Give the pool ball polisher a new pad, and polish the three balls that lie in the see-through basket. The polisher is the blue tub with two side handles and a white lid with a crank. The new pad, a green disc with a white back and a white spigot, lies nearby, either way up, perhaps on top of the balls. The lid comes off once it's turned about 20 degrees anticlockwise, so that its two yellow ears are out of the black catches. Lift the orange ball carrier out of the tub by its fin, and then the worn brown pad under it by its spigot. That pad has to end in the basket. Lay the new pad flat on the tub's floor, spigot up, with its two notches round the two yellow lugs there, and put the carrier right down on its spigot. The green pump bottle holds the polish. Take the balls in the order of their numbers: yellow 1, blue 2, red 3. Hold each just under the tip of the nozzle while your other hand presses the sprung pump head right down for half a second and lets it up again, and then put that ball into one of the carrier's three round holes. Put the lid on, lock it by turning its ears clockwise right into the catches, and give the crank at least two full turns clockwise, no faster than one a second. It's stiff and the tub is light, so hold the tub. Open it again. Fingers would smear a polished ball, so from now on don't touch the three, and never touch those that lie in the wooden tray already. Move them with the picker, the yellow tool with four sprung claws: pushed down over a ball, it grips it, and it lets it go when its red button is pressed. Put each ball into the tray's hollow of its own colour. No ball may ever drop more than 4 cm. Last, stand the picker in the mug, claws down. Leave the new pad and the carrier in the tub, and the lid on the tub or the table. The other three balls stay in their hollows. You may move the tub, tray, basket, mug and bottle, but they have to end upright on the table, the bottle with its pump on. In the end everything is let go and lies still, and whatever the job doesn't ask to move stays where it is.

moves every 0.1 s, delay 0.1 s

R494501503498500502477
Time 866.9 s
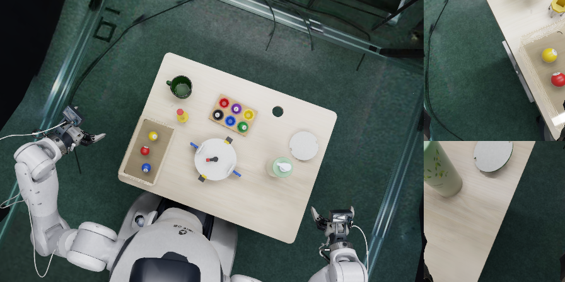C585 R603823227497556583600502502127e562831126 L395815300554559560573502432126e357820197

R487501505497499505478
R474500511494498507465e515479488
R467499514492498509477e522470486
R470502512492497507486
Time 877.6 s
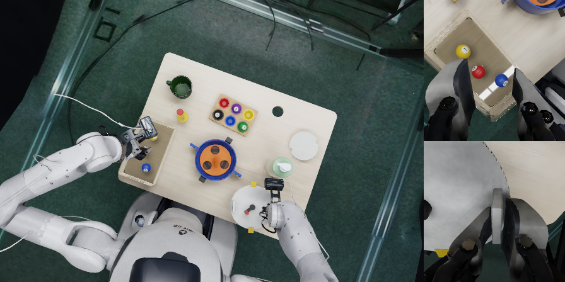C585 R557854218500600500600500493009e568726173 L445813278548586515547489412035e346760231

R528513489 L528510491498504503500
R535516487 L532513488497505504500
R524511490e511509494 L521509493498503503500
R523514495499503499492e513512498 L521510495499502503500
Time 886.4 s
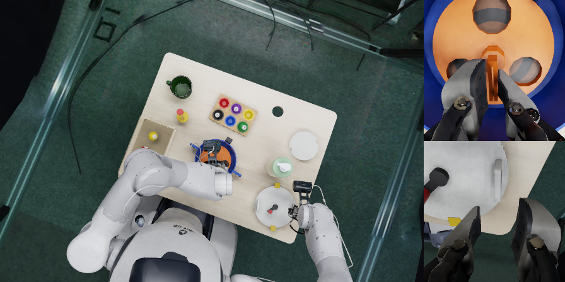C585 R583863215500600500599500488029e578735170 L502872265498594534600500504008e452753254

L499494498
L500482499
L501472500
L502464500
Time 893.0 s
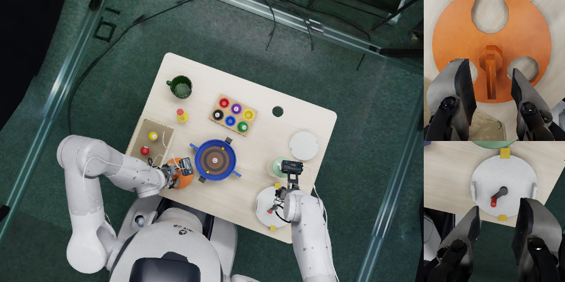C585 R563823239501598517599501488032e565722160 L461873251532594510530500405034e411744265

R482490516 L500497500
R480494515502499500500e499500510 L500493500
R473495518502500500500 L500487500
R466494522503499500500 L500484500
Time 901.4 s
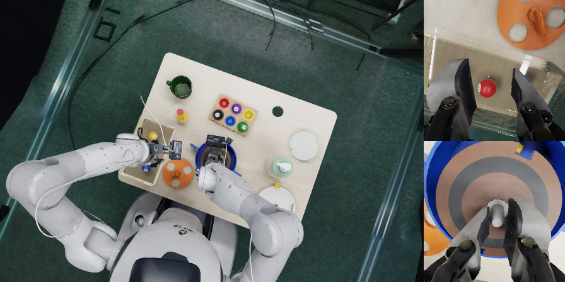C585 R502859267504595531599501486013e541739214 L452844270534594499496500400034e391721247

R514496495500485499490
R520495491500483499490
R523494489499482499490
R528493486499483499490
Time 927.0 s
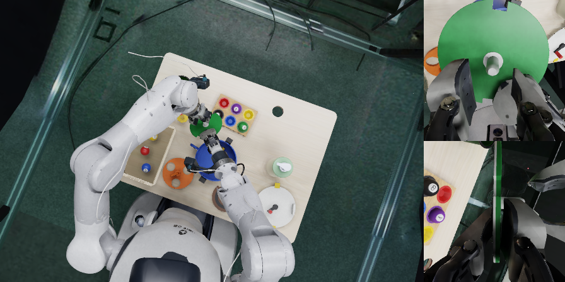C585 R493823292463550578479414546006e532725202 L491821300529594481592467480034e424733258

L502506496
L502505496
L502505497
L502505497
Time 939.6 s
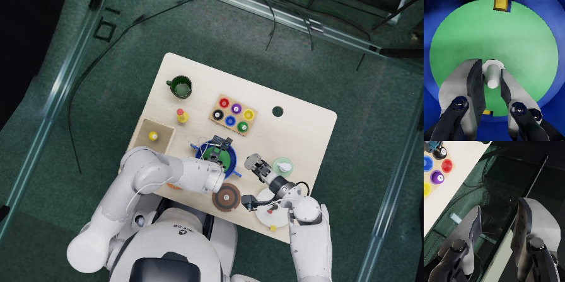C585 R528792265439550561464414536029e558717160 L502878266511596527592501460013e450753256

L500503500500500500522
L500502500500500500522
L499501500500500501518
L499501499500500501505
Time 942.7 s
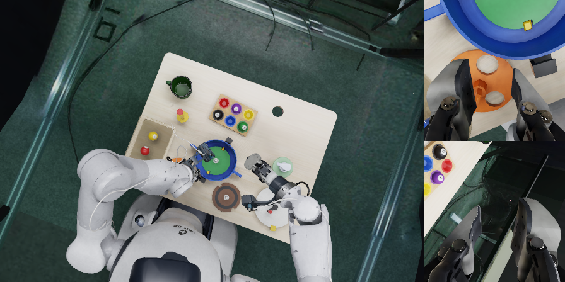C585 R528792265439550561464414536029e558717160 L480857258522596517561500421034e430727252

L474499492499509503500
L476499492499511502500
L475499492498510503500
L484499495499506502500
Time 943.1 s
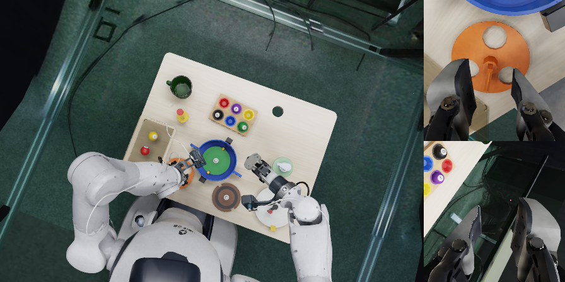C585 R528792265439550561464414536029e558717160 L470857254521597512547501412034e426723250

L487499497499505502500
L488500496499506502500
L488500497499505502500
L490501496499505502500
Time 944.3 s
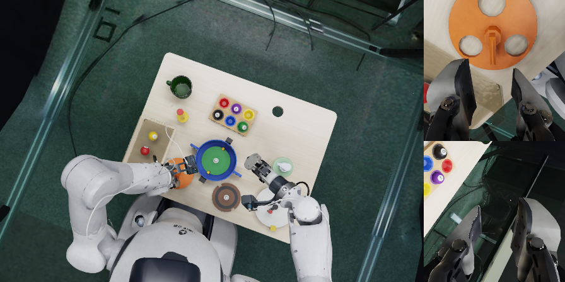C585 R528792265439550561464414536029e558717160 L461857251517598506531500405034e424721249

hold
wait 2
L499505500
L499509500
L498520499
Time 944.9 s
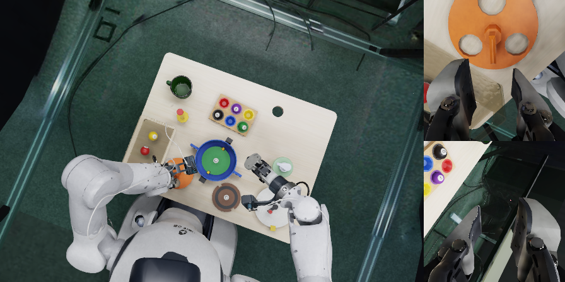C585 R528792265439550561464414536029e558717160 L461858251517598506530500405034e424721249

L499527499
L498530498
L498529499
L498524499e504524515
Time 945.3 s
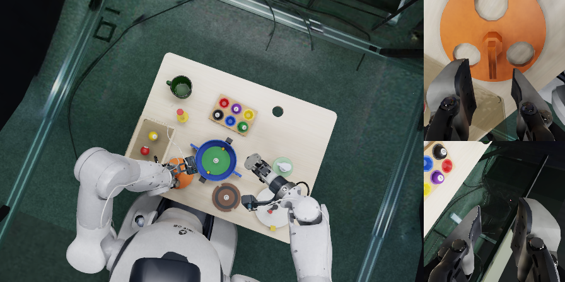C585 R528792265439550561464414536029e558717160 L460868251517598506530501405034e429730254

L498520499e501521513
L500514499
L501509499
L500504500500500500466
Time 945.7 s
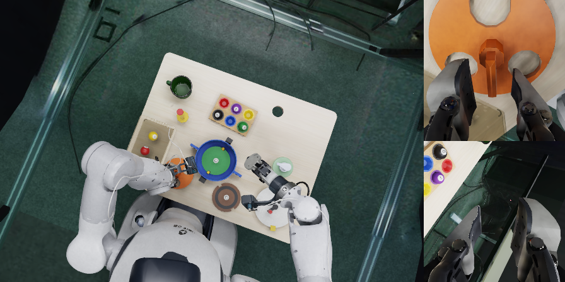C585 R528792265439550561464414536029e558717160 L460875251517598506530500405034e430737259

L499502500500500500466
L500501500500500500478
L500501500500500500492
L500501500500500500492
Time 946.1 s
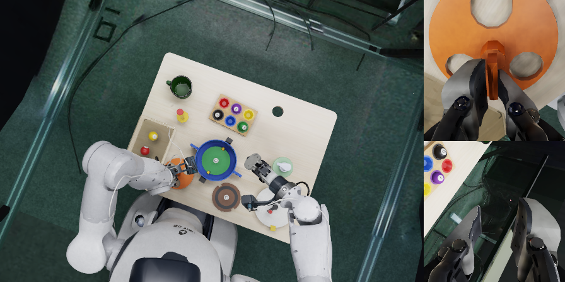C585 R528792265439550561464414536029e558717160 L460875251517598506530500405008e430737259

L500501499500500500492
L500498499
L500495500
L500485500
L501478500
L501472500
L501469500
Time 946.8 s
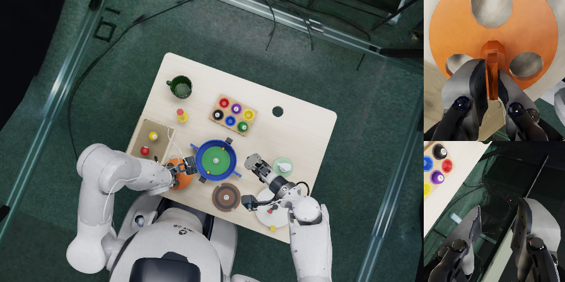C585 R528792265439550561464414536029e558717160 L460869251516599505530500405008e428732256

L502475501
L502483501e486488493
L501492500e490495499
L501497500
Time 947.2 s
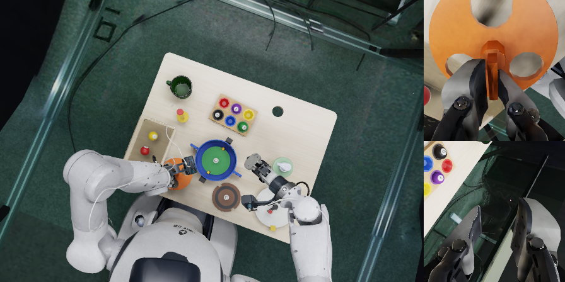C585 R528792265439550561464414536029e558717160 L460861251516598506530500405008e423725252

hold
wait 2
L505492500
L509484501500499500492
L522472504
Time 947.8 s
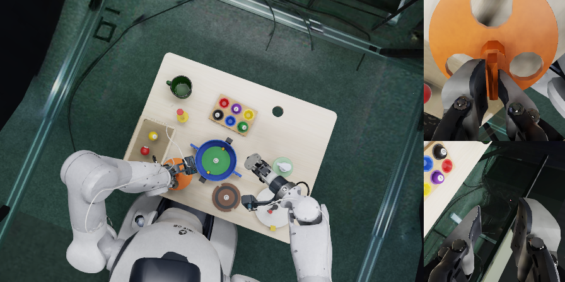C585 R528792265439550561464414536029e558717160 L460859251516599505531500405008e422723251

L531465506
L538470510
L538479511501500499492e504498497
L536485511e507503501
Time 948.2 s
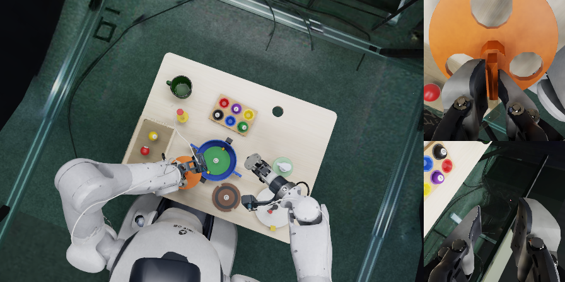C585 R528792265439550561464414536029e558717160 L471848253516599505532500405008e421718246

L524491506
L524499507
L528504510
L536505513
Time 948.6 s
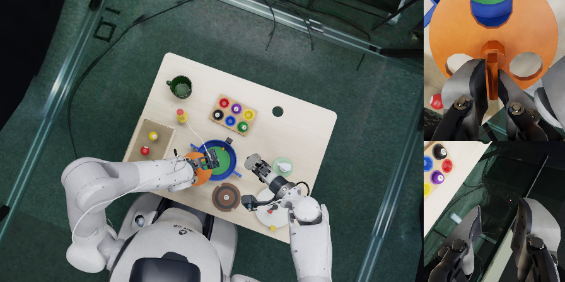C585 R528792265439550561464414536029e558717160 L482845257516599506532501405008e425720247

L523504508
L519508507
L518511507
L519511507
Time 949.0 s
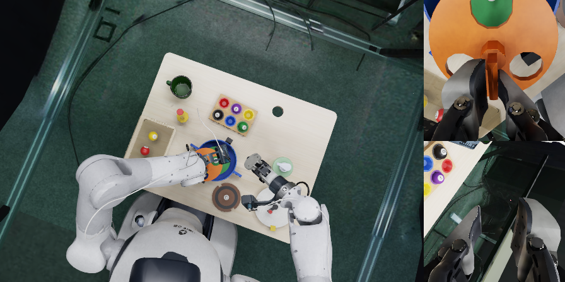C585 R528792265439550561464414536029e558717160 L491847261516599506531501405008e432724249

L515509505500501499492
L513508504
L509506503
L507506503
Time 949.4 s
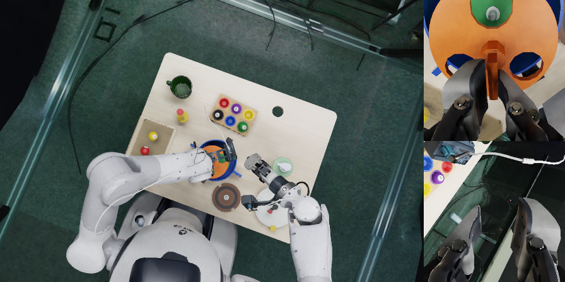C585 R528792265439550561464414536029e558717160 L497850263517598506531501405008e436728250

L506506502
L505506501
L504505501
L503505502
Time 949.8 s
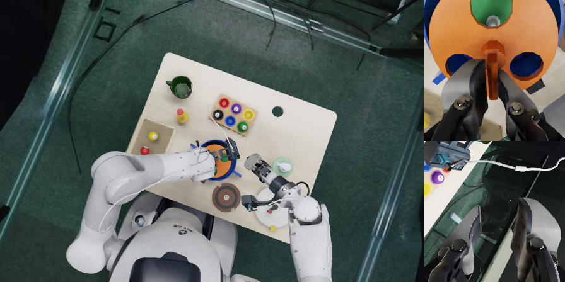C585 R528792265439550561464414536029e558717160 L499852264517598506531501405008e438730251

L503505502
L503505502
L502503500
hold
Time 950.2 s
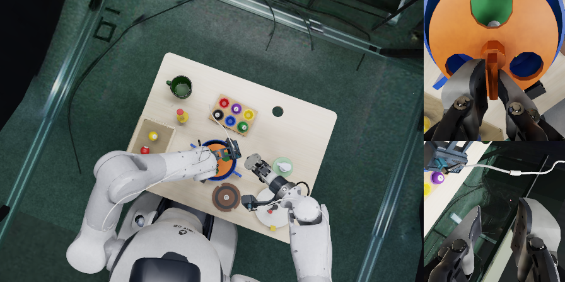C585 R528792265439550561464414536029e558717160 L500853265517598506531501405008e439731251

hold
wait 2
L500505500
L500509501
L499518501
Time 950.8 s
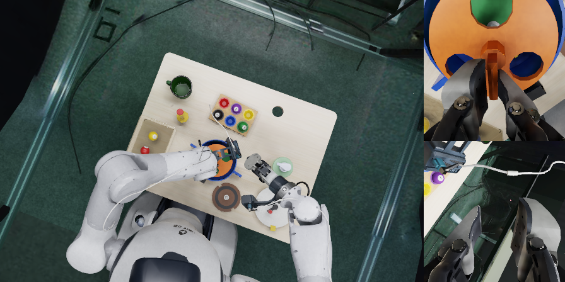C585 R528792265439550561465414536029e558717160 L500855264517598506531500405008e440733252

L499525501
L499528500
L499527500
L500523500
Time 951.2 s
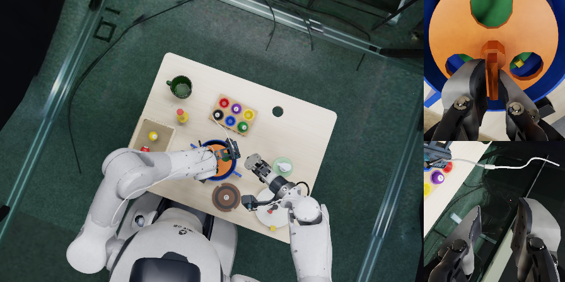C585 R528792265439550561465414536029e558717160 L500864265517598506531500405008e443738254

L499519500e501517508
L500514500e499514508
L501511499
L501507499
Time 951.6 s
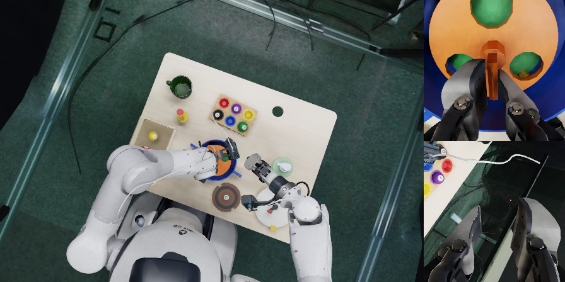C585 R528792265439550561465414536029e558717160 L500871265517598506531501405008e444744256

L501505500
L500503501500501500527
L501501501500501500527
L500500501500500500522
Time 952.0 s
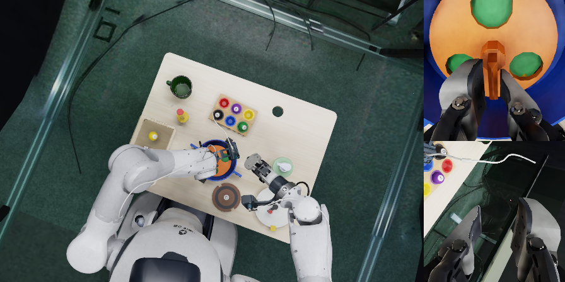C585 R528792265439550561465414536029e558717160 L500872265517598506530500405020e444746257

L500500500500500500506
hold
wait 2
L499497500
L500493500
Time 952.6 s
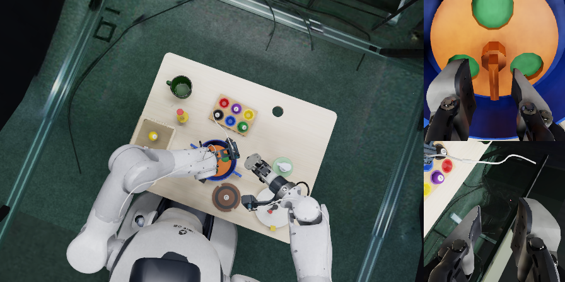C585 R528792265439550561465414536029e558717160 L500872265517598506530500405034e444745256

L500482500
L501473500
L502466501
L502464501
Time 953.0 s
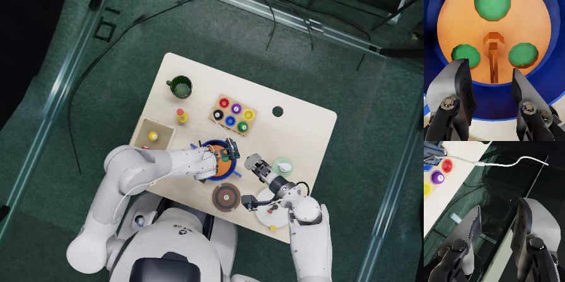C585 R528792265439550561465414536029e558717160 L500867265516598506530500405034e443741256

L502471501
L501480501
L500490500e492496501
L501495500e495500503
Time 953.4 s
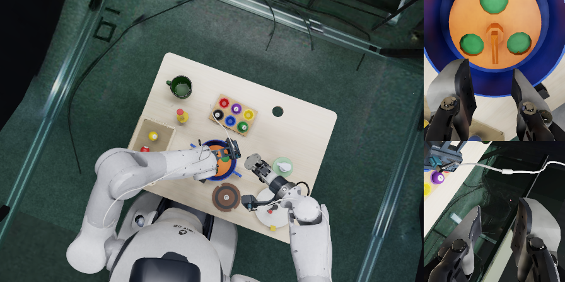C585 R528792265439550561465414536029e558717160 L500856265517598506530501405034e439734253

hold
hold
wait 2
L492499502501501500510
L485498505503502500510
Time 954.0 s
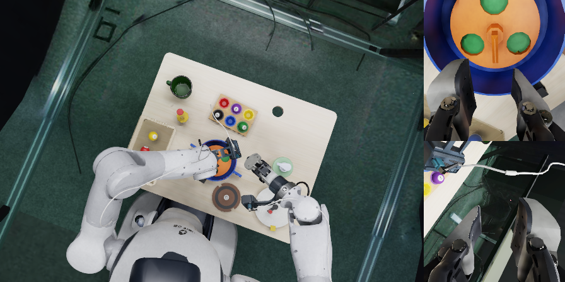C585 R528792265439550561465414536029e558717160 L500855265517598506530501404035e437733254

L475495511504503499514
L468492514505503499509
L468492514504502499506
L469493513504503499508
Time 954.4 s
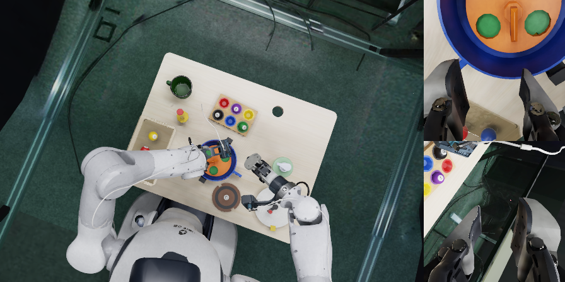C585 R528792265439550561465414536029e558717160 L490853269518598510525505403050e430729254

L467493514504503499507
L464493514503503499505e468491500
L464495514503503498500e466494502
L465498514502502497500
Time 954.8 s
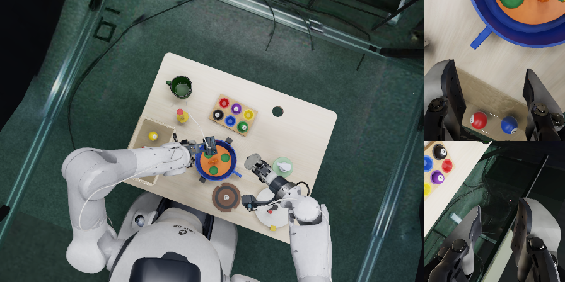C585 R528792265439550561465414536029e558717160 L477851274521597514520510403056e420725253

L465499514502502498500
L464501516502502498500
L464502515502503497500
L463504515502502497500
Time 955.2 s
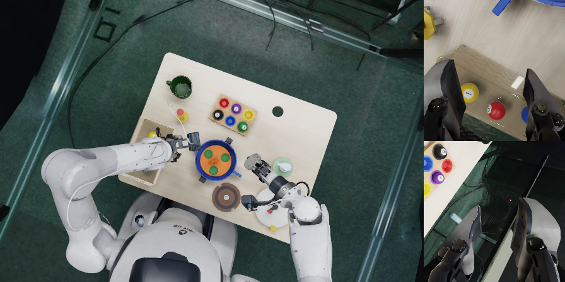C585 R528792265439550561465414536029e558717160 L464851279525595516515512402057e409724253

L464506515502502497500e468505501
L465508515502502497500e467508502
L466508514501502496500
L478506508
